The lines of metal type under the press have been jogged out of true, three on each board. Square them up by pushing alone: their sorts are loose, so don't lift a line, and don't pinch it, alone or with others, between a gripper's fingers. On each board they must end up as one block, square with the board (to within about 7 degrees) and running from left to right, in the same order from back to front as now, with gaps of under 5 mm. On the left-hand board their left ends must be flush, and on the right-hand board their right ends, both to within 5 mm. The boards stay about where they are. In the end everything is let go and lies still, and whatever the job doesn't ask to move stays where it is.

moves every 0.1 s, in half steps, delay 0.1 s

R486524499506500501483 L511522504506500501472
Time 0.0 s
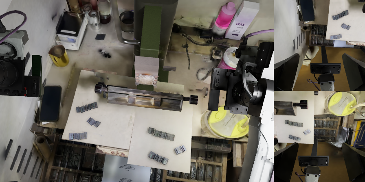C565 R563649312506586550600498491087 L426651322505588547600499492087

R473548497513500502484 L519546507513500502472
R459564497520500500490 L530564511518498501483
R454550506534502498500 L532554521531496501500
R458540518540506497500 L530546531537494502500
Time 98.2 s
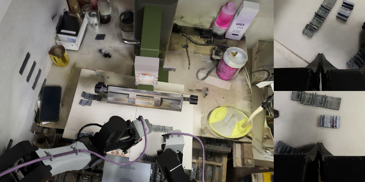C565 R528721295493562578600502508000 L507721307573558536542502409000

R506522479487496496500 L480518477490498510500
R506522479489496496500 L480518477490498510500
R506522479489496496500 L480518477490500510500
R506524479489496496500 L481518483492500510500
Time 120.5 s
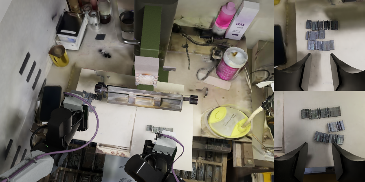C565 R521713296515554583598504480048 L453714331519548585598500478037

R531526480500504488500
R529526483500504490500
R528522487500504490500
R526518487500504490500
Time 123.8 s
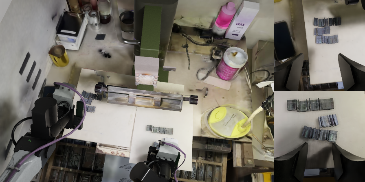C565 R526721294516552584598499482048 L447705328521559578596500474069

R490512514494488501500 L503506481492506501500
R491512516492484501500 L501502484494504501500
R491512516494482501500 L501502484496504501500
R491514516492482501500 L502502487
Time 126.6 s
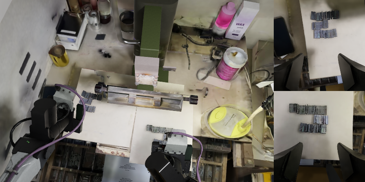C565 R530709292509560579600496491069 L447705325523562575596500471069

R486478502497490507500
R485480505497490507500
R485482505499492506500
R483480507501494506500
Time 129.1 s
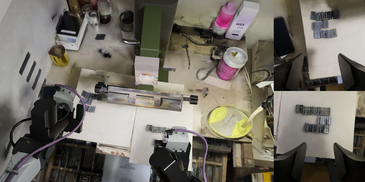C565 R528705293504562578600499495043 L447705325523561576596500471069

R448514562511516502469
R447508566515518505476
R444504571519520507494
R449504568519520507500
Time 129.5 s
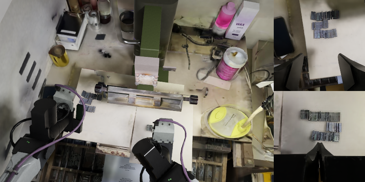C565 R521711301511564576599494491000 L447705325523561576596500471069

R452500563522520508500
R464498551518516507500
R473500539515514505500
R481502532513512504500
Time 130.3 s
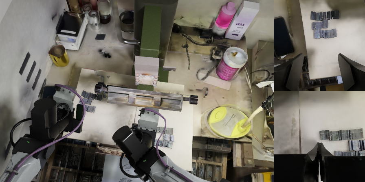C565 R511715313517558580598499481000 L447705325523561576596500471069

R499504506504506499500
R499508504504506497500
R499510504504506497500
R499512504504506497500
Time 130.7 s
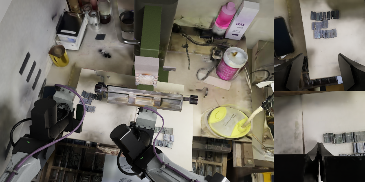C565 R509715315517557581598500479000 L447705325523561576596500471069

R502508502504504497500
R504504499
R506502497
R507504495501504496500
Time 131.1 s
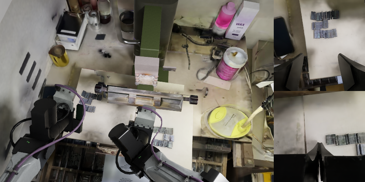C565 R508716316518556581598501478000 L447705325523561576596500471069

R509506494499504494500
R509506494499504494500
R509506494
R507504495
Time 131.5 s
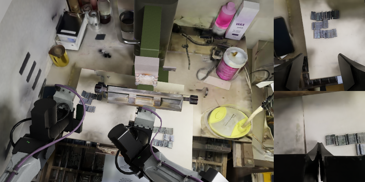C565 R508716316519555581597500477000 L447705325523561576596500471069

R505504495
R505504495
R505506493
R503504495
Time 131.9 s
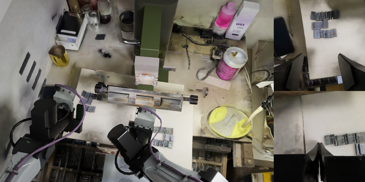C565 R509716316520554581597500476000 L447705325523561576596500471069

R502502498
hold
hold
hold
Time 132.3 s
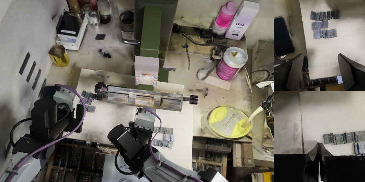C565 R509717316521555581597498476000 L447705325523561576596500471069

hold
R501504508
R503508518
R505512519
R502512522
R498510521503498506500
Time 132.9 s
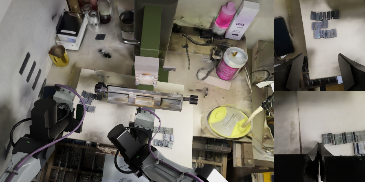C565 R510718316522556580597495476000 L447705325523561576596500471069

R495512515503498508500
R494514511503496508500
R496516509503496508500
R497518507501496506500
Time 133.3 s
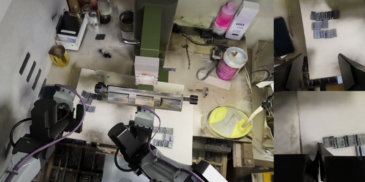C565 R510720318522555581597496476000 L447705325523561576596500471069

R502520502
R504518499
R504514499
R510514498
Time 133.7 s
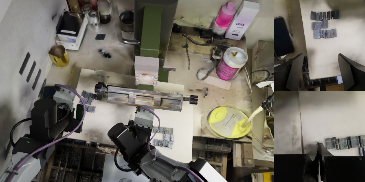C565 R509720318522554581597497476000 L447705325523561576596500471069

R516514497
R522514496
R522510496499496504500
R523508492496494503500
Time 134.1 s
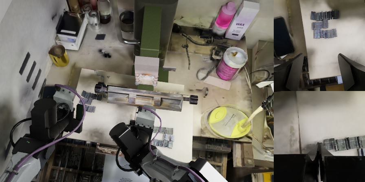C565 R510721319522554581597498475000 L447705325523561576596500471069

R525508490496494503500
R521508490496496503500
R515508491497496505500
R503502493496496503500
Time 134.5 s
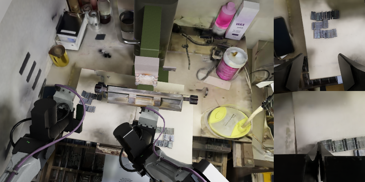C565 R513721319522554581597498475000 L447705325523561576596500471069

R495496493496496503500
R493484493496496503500
R491470496496496503500
R489458498
R487448498499496506500
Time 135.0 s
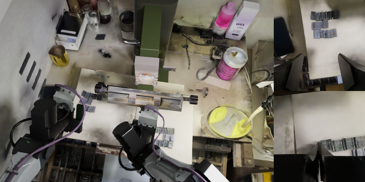C565 R513720319523555580597496475000 L447705325523561576596500471069

R497450484499494506540
R511456470497492505540
R529464448495490505540
R541472432492486503532
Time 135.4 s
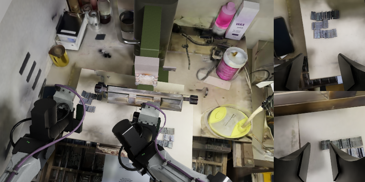C565 R513711318522554582597498475041 L447705325523561576596500471069

R540494430488486500526
R540506430486484499512
R537516434485484497500
R537518434485482497500
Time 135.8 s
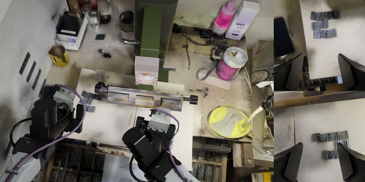C565 R519705310518554582598501478069 L447705325523561576596500471069

R531516444487484498500
R519518458487486498500
R518522462487488498500
R516522465489490498500
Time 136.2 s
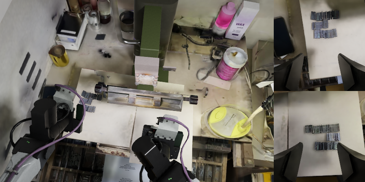C565 R523704304514555582598501482069 L447705325523561576596500471069

R516520467491490497500
R515518469492490499500
R513518471492490499500
R511520472492490499500
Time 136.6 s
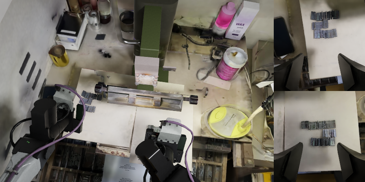C565 R525704301514556581599500483069 L447705325523561576596500471069

R510520474492490499500
R510522476492490499500
R507522481492490499500
R503520483492492499500
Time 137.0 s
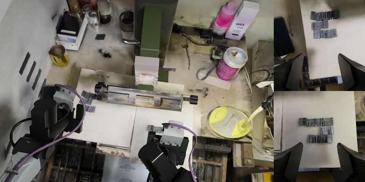C565 R526704299513557581599500485069 L447705325523561576596500471069

R500520486494492499500
R500520488494494501500
R500518490494494501500
R500518490494494501500
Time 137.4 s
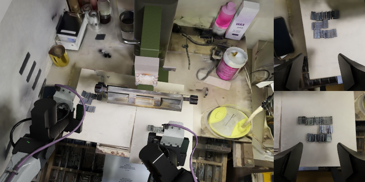C565 R527705299512558581599499486069 L447705325523561576596500471069

R499514492496494503500
R499508494
hold
hold
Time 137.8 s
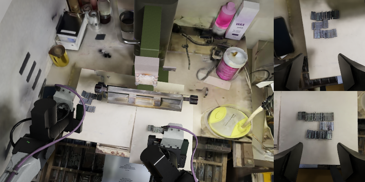C565 R527707297510559580599499489069 L447705325523561576596500471069

hold
hold
hold
hold
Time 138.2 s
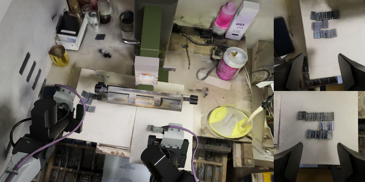C565 R527707297509560580599499489069 L447705325523561576596500471069

hold
hold
hold
hold
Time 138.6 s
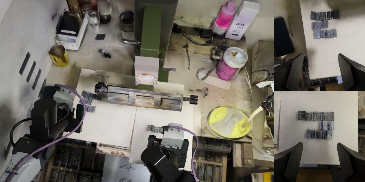C565 R527707297509560580599499489069 L447705325523561576596500471069

hold
hold
hold
hold
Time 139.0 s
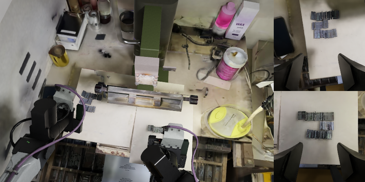C565 R527707297509560580599499489069 L447705325523561576596500471069

done
